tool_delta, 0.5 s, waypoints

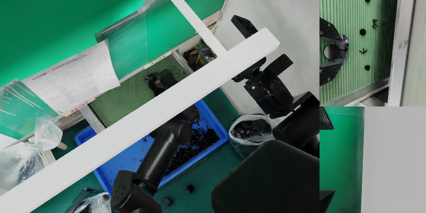R 136 604 412, -60 -14 79, 80 -5 60, 103. L -11 1014 436, -39 62 69, 83 -9 55, 41. Camera 1214, 0 95 30, 100 0 0

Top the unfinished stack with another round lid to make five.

R500500500500500500500 L501498502500500501484
